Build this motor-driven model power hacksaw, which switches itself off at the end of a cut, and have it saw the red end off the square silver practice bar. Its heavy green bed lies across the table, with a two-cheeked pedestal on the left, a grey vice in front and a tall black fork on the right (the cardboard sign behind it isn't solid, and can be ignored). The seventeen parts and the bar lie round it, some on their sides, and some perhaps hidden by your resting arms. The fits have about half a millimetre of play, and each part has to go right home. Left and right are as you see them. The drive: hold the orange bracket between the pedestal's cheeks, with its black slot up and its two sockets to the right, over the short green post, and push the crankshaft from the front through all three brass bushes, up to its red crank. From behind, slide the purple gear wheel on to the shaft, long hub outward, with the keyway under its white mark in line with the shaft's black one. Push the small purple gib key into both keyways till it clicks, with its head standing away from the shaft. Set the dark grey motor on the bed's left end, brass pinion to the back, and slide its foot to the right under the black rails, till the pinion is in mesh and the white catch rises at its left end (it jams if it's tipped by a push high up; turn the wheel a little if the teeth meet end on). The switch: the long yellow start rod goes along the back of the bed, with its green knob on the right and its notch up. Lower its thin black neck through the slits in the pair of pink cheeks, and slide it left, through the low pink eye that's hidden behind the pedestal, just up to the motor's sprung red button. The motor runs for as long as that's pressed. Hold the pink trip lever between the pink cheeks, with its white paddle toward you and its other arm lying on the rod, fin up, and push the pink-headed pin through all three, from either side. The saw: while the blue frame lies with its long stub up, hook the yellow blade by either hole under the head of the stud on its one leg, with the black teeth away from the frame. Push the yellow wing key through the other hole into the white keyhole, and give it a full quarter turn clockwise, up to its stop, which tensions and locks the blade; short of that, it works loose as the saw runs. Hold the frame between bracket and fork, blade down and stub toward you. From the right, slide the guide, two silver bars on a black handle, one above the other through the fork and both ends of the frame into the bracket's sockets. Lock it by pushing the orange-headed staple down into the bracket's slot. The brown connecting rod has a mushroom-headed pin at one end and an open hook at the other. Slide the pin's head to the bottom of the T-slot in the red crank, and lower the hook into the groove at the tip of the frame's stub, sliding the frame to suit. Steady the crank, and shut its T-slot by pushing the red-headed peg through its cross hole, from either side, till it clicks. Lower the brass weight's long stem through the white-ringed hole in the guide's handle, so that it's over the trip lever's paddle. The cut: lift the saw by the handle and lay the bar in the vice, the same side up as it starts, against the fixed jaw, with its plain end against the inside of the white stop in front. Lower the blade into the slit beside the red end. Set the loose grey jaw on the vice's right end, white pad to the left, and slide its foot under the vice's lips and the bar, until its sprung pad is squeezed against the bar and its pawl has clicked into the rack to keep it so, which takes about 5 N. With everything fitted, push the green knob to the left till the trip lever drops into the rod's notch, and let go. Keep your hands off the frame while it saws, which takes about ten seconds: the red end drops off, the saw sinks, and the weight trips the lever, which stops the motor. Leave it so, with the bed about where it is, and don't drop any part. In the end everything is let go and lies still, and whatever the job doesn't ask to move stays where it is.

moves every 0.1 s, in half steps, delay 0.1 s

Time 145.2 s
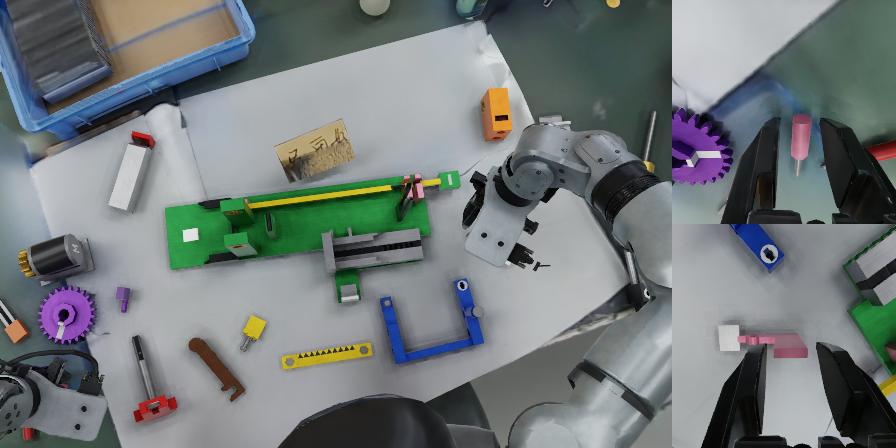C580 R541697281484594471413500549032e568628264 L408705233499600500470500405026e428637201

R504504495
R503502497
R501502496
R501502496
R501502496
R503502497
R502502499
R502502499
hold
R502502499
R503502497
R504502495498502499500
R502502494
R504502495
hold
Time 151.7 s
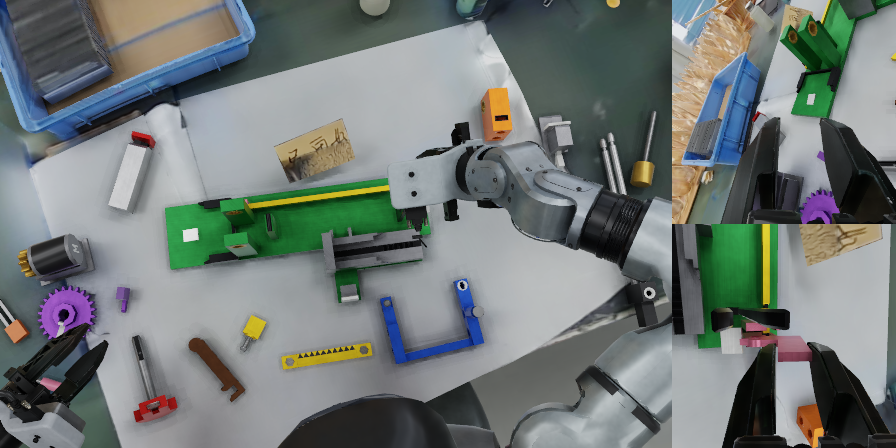C580 R521684299462589525486468594019e570621261 L431670251556532576542568440026e429636195

R497496503 L499484510514474465500
R497496503 L495484509514472465500
R499496504 L493486509514472467500e503510482
R499496504 L492490506512472466500e503508482
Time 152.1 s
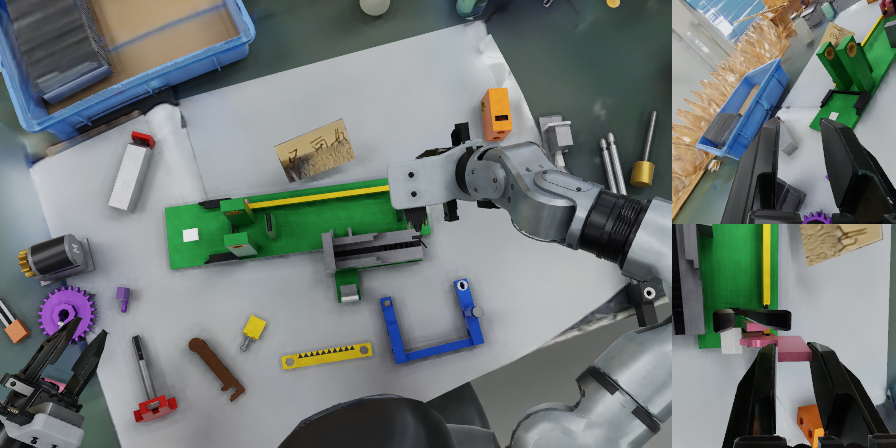C580 R520684299462589525486468594019e570621261 L431667252548514587565561455026e429637194

R499496504 L490484512513472468500
R499496504 L489480516513470468500
R497496503 L488494507507470467500
R497496503 L487500502505470468500
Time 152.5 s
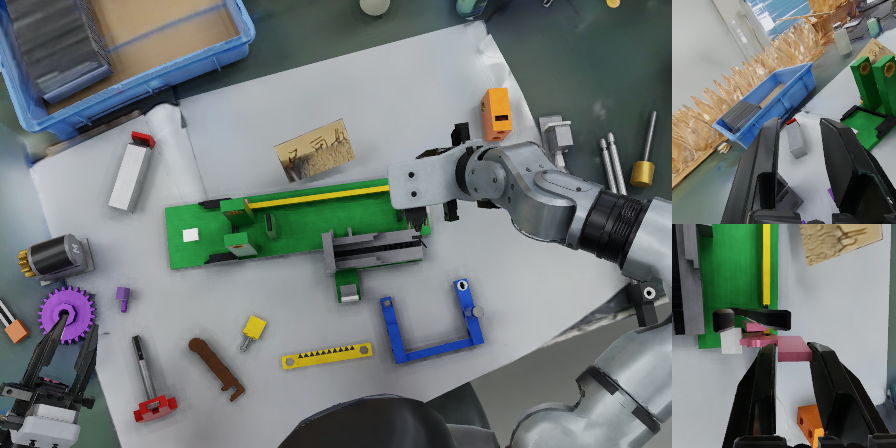C580 R520684299462589525486468594019e570621261 L429665254532500595583549473026e430637192

R498498501 L483504501505468468500
R498498501 L484510497501468467500
R498498501 L484512497501468467500
L483516495499468468500
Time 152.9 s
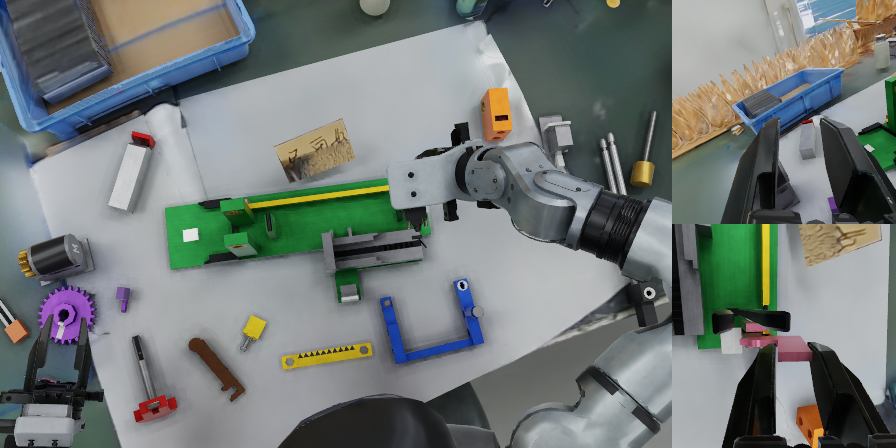C580 R520684299462589526486467593019e570621261 L425665255508491599595531495026e430637191

L483518493496466470500
L482524491494466469500
L484526489494468471500e504502485
L482526489494466471500e504504485
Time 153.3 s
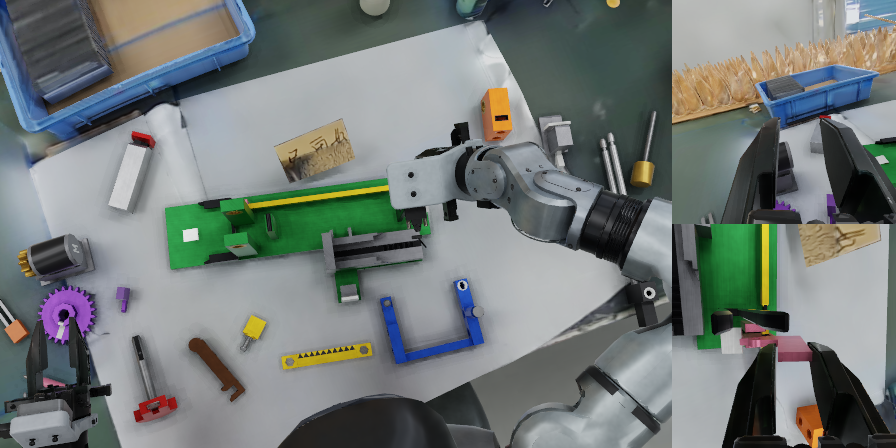C580 R520684299462589526486467593019e570621261 L421668254486494599598514515026e430637190

L482520491496464472500
L483516495495466474500
L483528487491466473500
L489522488493476481500
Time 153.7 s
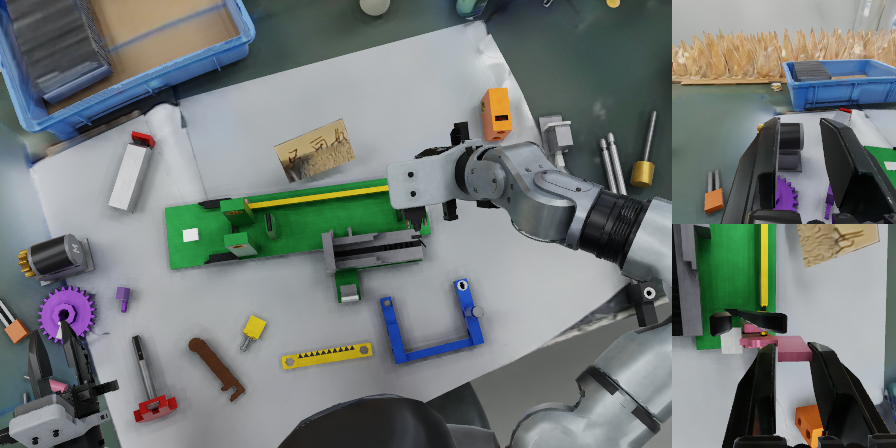C580 R520683299462589526486467593019e569621262 L418671252467500594594501533026e431637189

L492524485493478481500
L490530483489474480500
L492526483490478483500
L494528484490478483500
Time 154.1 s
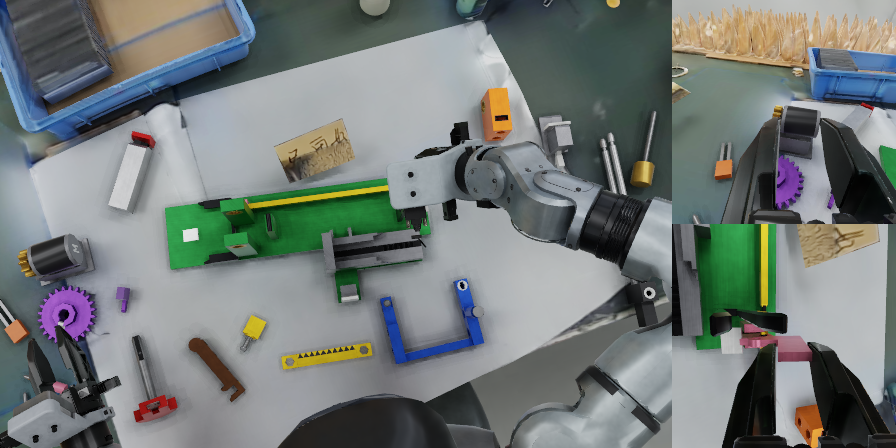C580 R520683299462589526486467593019e569621262 L415675250452510587587493548026e431637189

L493530481489474480500
L497528482488478482500
L497526482488478482500
L495528480488476482500
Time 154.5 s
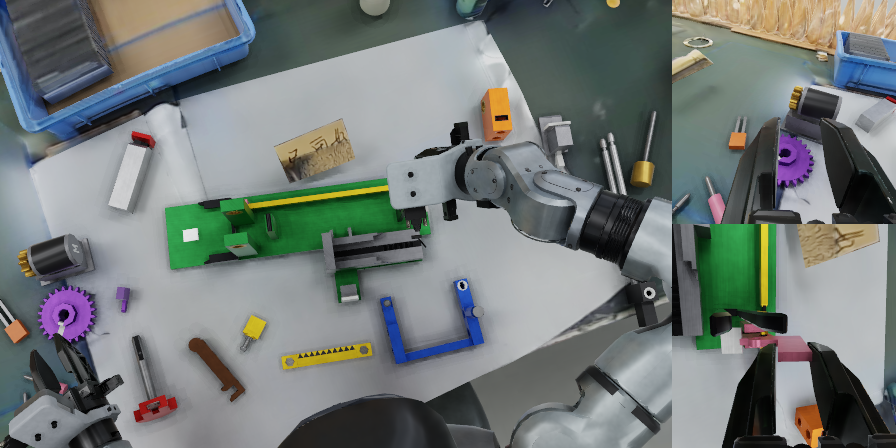C580 R520683299462589526486467593019e569621262 L413679247442520579579488561026e431637189

L497526480488478482500
L499528481488478484500
L500530479486478483500
L502528480488480484500
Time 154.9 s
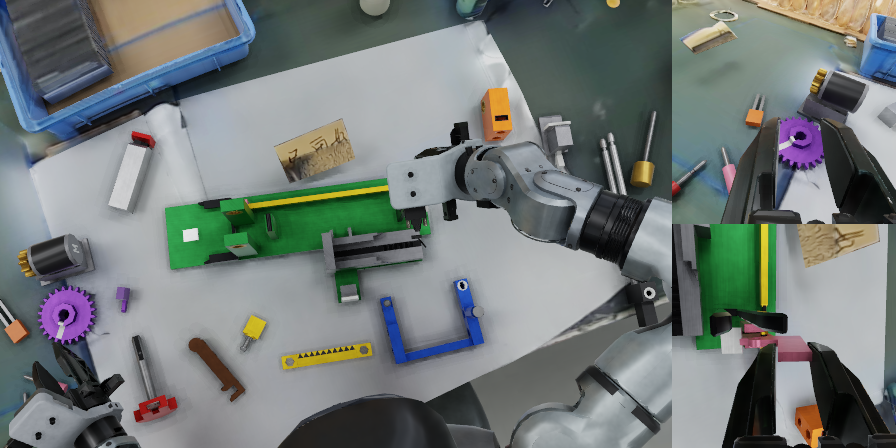C580 R520683299462589526486467593019e569621262 L412682245434529569569487571026e431637189

L502530478486478483500
L505530476486478483500
L507530477486478483500
L507528477486480483500
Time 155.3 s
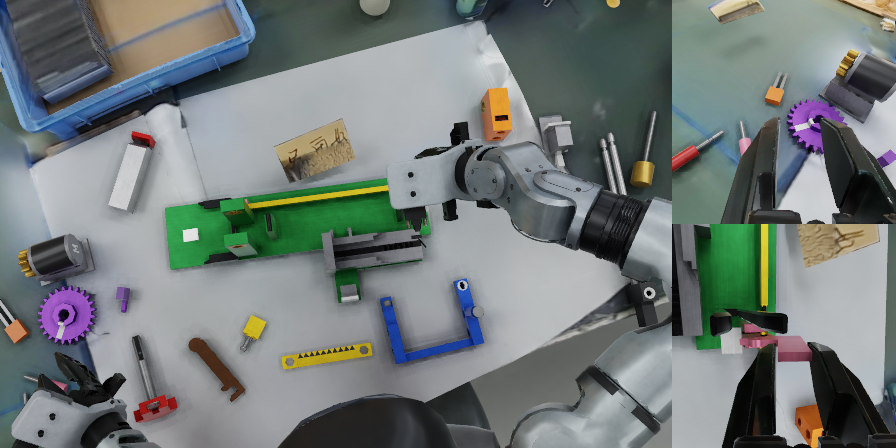C580 R520683299462589526486467593019e569621262 L412687241428542555556488582026e431638189

L506526479485482485500
L508524479487484488500
L507522481489486488500
L508516488492492491500
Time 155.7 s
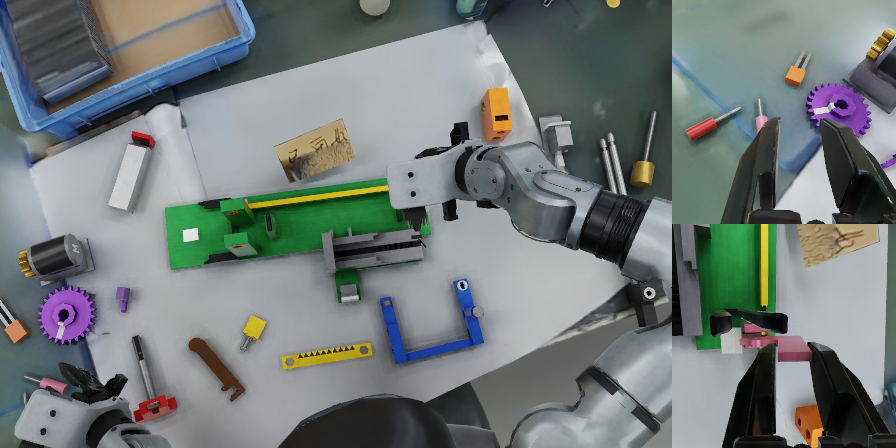C580 R520683299462589526486467593019e569621262 L412690238426550545547490588026e431639189

L507514490494492492500
L507514490494492492500
L508514488492492491500
L508514488492492491500
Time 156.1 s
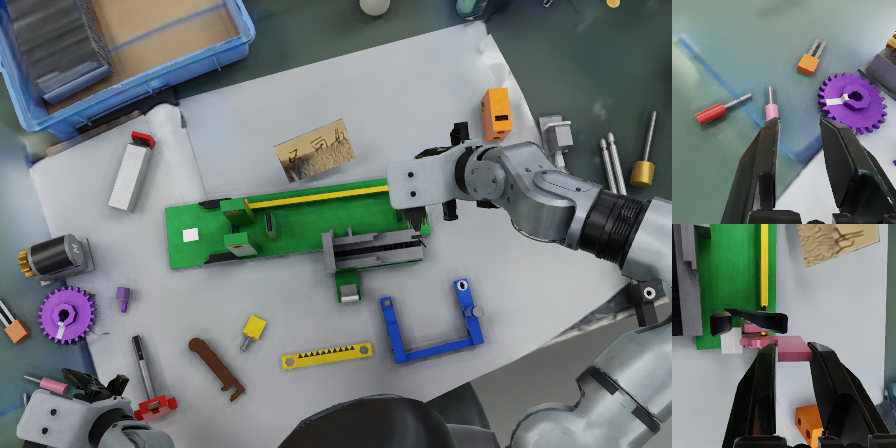C580 R520683299462589526486467593019e569621262 L412693236426555538541493591026e431640189

L509514490491492493500
L509512492493494494500
L509512492493494494500
L506508493497496495500
